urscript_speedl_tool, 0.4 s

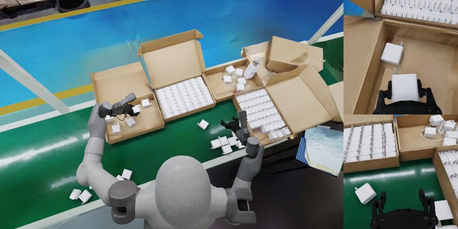R 363 1093 417, -23 58 78, 96 2 26, 70. L -235 1155 512, 53 77 36, 56 0 -83, 50. Camera 1219, 1 92 38, 100 -1 0

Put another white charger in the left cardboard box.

speedl(in_tool([0.000, 0.000, 0.000, 0.00, 0.00, 0.00]), a=5) # right
rq_move(0) # right
speedl(in_tool([-0.053, -0.009, 0.055, 0.00, 0.00, 0.00]), a=5) # left
rq_move(202) # left
